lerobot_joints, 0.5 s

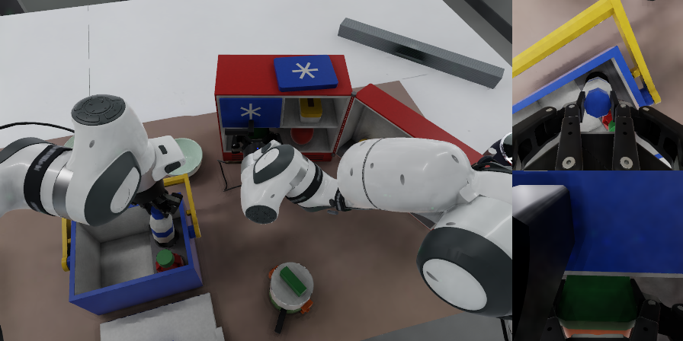R joints 17 33 10 -103 -120 134 136, 751 -142 91, 93 -19 -30, -20 -98 0, 67. L joints -16 3 -16 -114 2 119 -3, 510 142 166, 5 0 -100, -46 -89 -3, 35. Camera 135 9 834, 54 -13 -83, -23 -97 0
{"right_j1.pos": 16.9, "right_j2.pos": 32.7, "right_j3.pos": 10.1, "right_j4.pos": -103.1, "right_j5.pos": -119.8, "right_j6.pos": 134.4, "right_j7.pos": 136.5, "right_grip.pos": 77, "left_j1.pos": -16.3, "left_j2.pos": 2.8, "left_j3.pos": -16.3, "left_j4.pos": -114.5, "left_j5.pos": 2.2, "left_j6.pos": 119.4, "left_j7.pos": -2.8, "left_grip.pos": 39}

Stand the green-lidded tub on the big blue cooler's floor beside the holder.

{"right_j1.pos": 17.4, "right_j2.pos": 29.6, "right_j3.pos": 10.4, "right_j4.pos": -106.1, "right_j5.pos": -118.5, "right_j6.pos": 133.9, "right_j7.pos": 136.2, "right_grip.pos": 31, "left_j1.pos": -16.3, "left_j2.pos": 2.7, "left_j3.pos": -16.2, "left_j4.pos": -115.1, "left_j5.pos": 2.3, "left_j6.pos": 120.0, "left_j7.pos": -2.8, "left_grip.pos": 0}
